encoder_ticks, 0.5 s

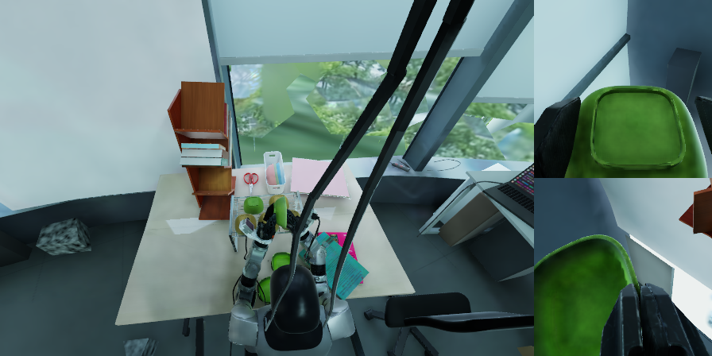R joints -45 2 -12 -8 101 37 7, 324 -11 366, 41 53 74, 70 34 -63, 4. L joints -43 6 -7 -28 -85 5 0, 293 33 410, 44 -35 83, -88 3 47, 69. Camera -115 66 1021, 67 -3 -74, -6 -100 -1
1532,2071,1914,1954,3197,2475,2128,4,1559,2121,1974,1731,1081,2106,2052,69

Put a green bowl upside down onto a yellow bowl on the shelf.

1532,2071,1914,1952,3196,2473,2131,0,1533,2129,1985,1746,1067,2112,2065,5
